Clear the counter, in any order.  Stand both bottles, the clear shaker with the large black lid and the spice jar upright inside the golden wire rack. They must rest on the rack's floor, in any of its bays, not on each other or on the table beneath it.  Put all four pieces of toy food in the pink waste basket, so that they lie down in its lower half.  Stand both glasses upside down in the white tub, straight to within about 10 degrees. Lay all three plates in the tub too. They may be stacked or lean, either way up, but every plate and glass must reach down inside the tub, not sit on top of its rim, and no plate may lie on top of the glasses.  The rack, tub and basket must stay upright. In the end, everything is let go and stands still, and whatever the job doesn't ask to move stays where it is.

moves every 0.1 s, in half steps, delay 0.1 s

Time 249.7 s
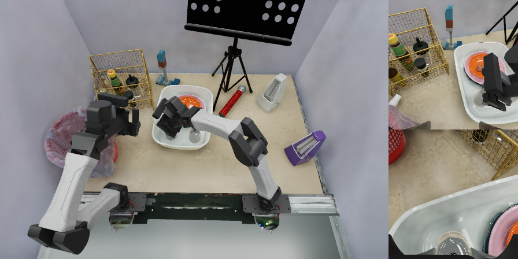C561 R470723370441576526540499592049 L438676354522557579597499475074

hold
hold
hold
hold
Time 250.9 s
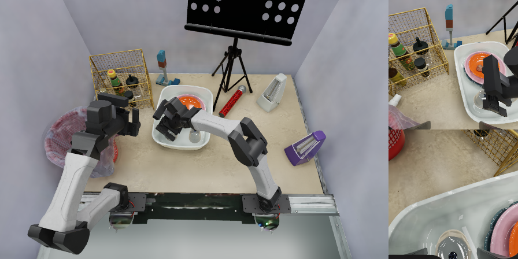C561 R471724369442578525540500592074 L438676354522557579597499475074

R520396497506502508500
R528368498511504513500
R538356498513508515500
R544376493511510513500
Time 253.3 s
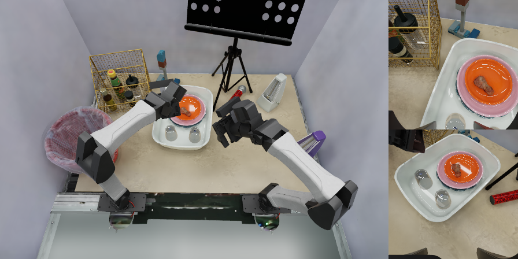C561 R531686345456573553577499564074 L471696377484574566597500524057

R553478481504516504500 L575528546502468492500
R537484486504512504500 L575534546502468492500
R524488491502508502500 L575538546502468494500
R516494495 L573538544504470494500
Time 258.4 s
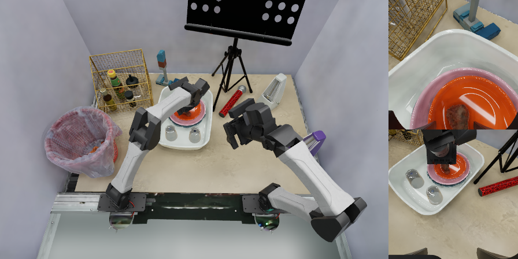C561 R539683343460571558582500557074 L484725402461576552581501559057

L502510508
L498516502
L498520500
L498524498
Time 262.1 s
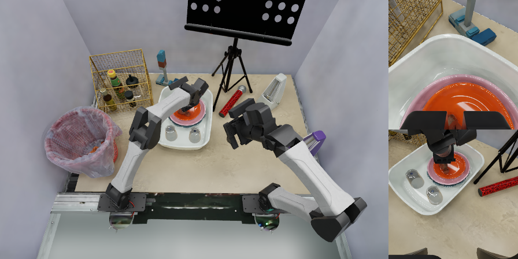C561 R539683343460571558582500557074 L484727407462574556581497559000

L503496488494502496500
L506474492496502496500
L495438486496502496500
L491406488500502492500
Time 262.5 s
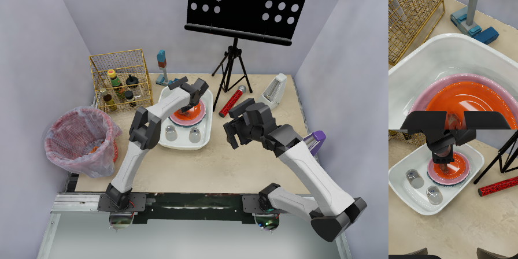C561 R539683343460571558582500557074 L483727405461575554581500559000

L469384488501502490500
L449366481503502486500
L428352474505502484500
L416358463503504486500
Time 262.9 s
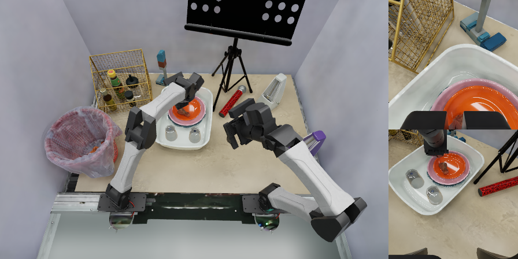C561 R539683343460571558582500557074 L476716403460577550581503559000

L409382451497506490500
L409406445494508492500
L421424444492508494500
L431430450494508494500
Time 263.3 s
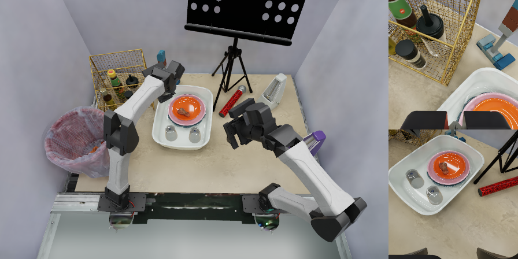C561 R539683343460571558582500557074 L462700398462578550580500560000

L441434453496508494500
L441436451498508492500
L439436451498508492500
L439438449498508494500
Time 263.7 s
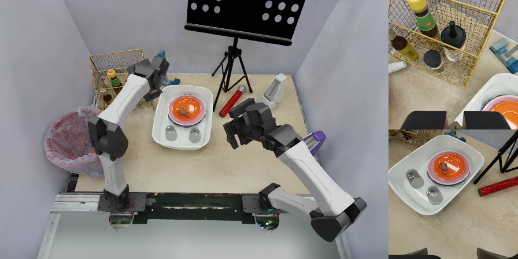C561 R539683343460571558582500557074 L448692392463580547580502560000

L439438449500508494500
L441440447500508494500
L441442447500508494500
L441444445500508494500
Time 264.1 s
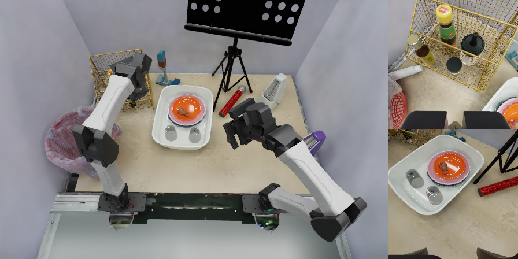C561 R539683343460571558582500557074 L436684387464581546580502560000

L441446443500508496500
L443448441500510496500
L444450439502510496500
L446452437502510496500
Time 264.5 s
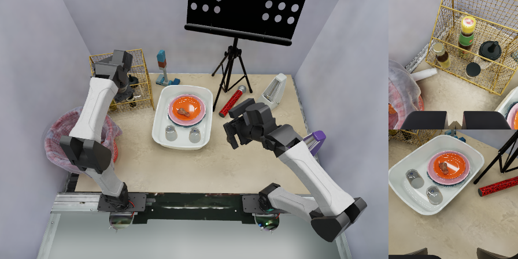C561 R539683343460571558582500557074 L424677380464582545580503560000

L448454437502510498500
L448460435504510498500
L448464431504510498500
L450466431506512498500
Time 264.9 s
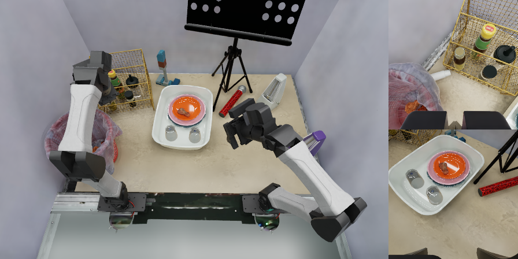C561 R539683343460571558582500557074 L414672373464581546580502560000

L454468431508512500500
L456474428508514502500
L458476430510514501500
L458482430510514501500
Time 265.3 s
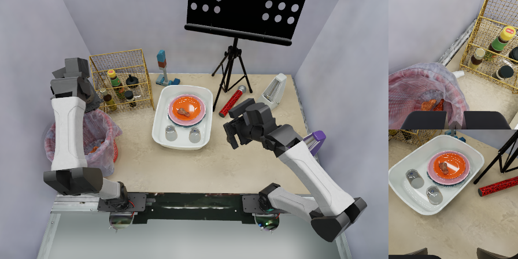C561 R539683343460571558582500557074 L403668363463580547580502560000

L460488430510514501500
L464492432510514503500
L468506436510516503500
L470518438510516503500
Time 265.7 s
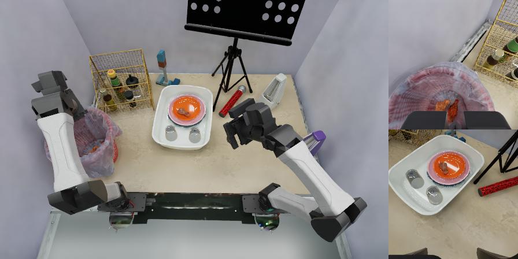C561 R539683343460571558582500557074 L391667351461577551580501560000

L487516457508516502500
L503536476500516498500
L510556491498516496500
L512556491496512494500
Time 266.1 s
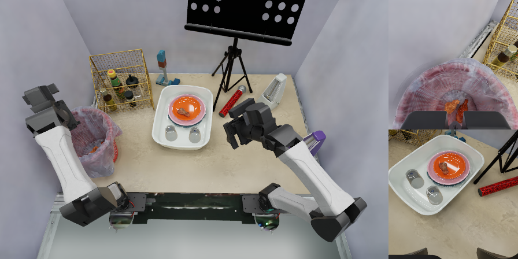C561 R539683343460571558582500557074 L386671344460575553581501559000

L512560491494508494500
L510562495494506494500
L510574493490504495500
L508578494490504495500
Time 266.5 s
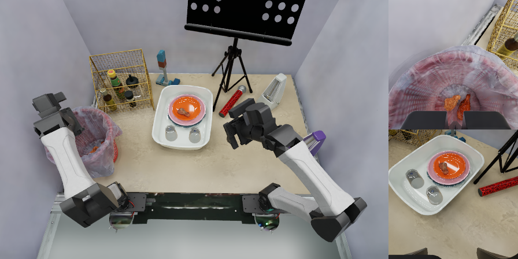C561 R539683343460571558582500557074 L386684344465580548583502556000

L506580494490504495500
L508582494490504495500
L506586494490504495500
L504588492492502496500
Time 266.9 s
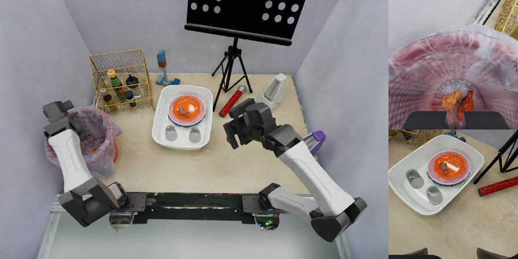C561 R539683343460571558582500557074 L385698344468584544583503556000

L503586490492502496500
L503582488492502498500
L503572490494500498500
L503560488494500498500
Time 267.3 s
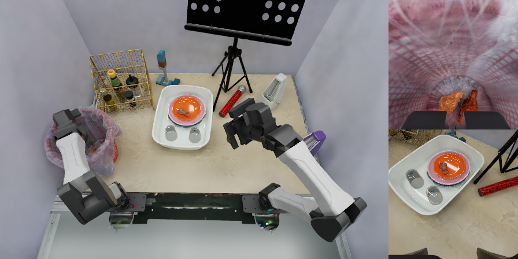C561 R539683343460571558582500557074 L385712343469586541583504555000

L503550490
L504530492
L504526492496500500500
L502524494
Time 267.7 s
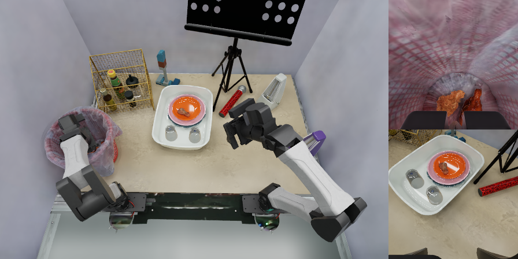C561 R539683343460571558582500557074 L385720343470587539583504555000

L502526494
L506524492
L504522494498502498500
L504520494
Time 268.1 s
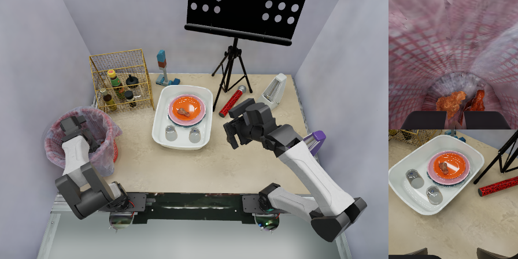C561 R539683343460571558582500557074 L385723343469587538583505555000

L504522494
L506516494
L506512494
L506506496
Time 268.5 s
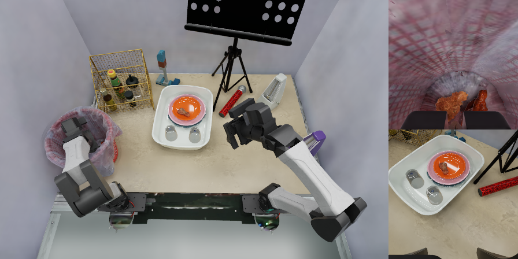C561 R539683343460571558582500557074 L385726342470588537583505555000

L506504496
L506504496
L506504498
L508504498
L508504498
L506504498
L508504498
L508504498
L508504496
L508504496
L508504498
L506502498
L506502498
L506502498
L506502498
L506502498
L506502498
L504500500
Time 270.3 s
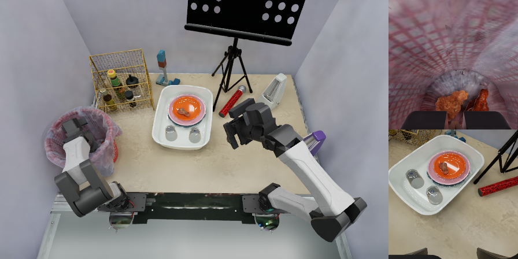C561 R539683343460571558582500557074 L385727342470588537583505555000

L502496502
L502494502
L502494502
L502496502
L502494502
L504470500500500500500
L506446498
L504404502502500500500
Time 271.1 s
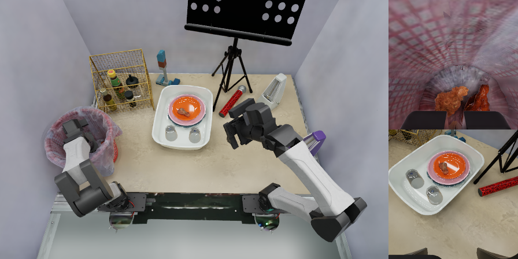C561 R539683343460571558582500557074 L387727339472590533584505555000

L497366518508500504500
L497350520510500505500
L501352516510500503500
L503354516514500505500
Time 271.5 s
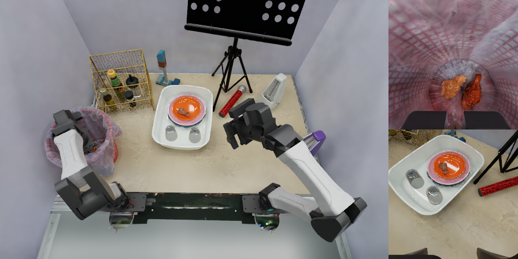C561 R539683343460571558582500557074 L388710337475593529584505554000

L501356522520500507500
L500358528529500510500
L500362532535500512500
L504372530535500510500
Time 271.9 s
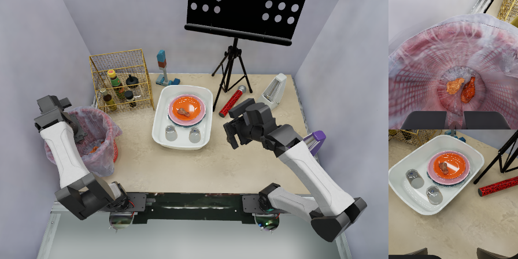C561 R539683343460571558582500557074 L387691338472590533583505555000

L507380526535500508500
L528404528526500504500
L546422533518498501500
L568452540512496499500
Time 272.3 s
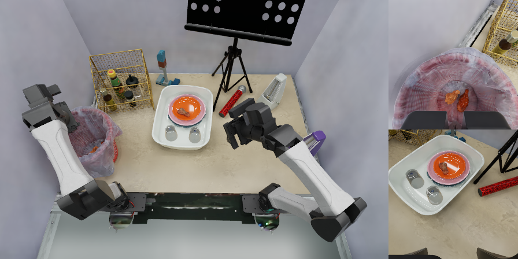C561 R539683343460571558582500557074 L388672343468582548584501554000

L573472544510490499500
L566486536506486500500
L564490534506482500500
L564494534508480502500
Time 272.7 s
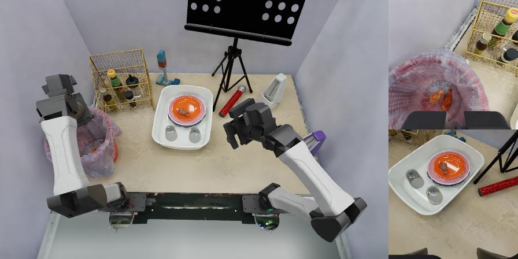C561 R539683343460571558582500557074 L401670350470582550586500552000

L566494534510482501500
L566500532510480499500
L566504532510480499500
L566506532508482500500
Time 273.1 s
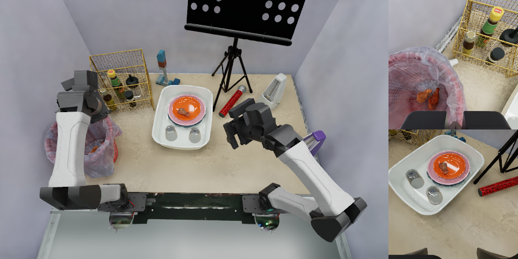C561 R539683343460571558582500557074 L413672356469581550584499554000

L566510532508482500500
L568512532508482500500
L568510532510482499500
L570508532512484499500
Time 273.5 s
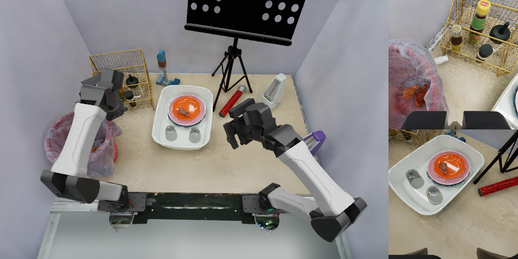C561 R539683343460571558582500557074 L424676360467581549582500557000

L572508534514484499500
L572504534514486499500
L574506534514486499540
L576508534514486497540
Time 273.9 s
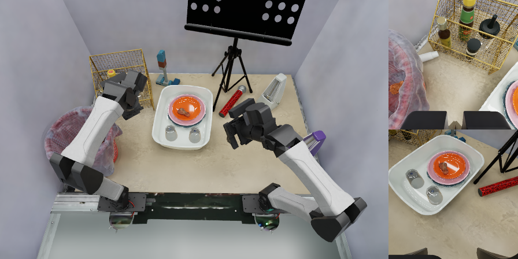C561 R539683343460571558582500557074 L437681365464580548580501560004

L572508532514486497534
L574508534514486497512
L578510534514488497500
L578510534514488497500
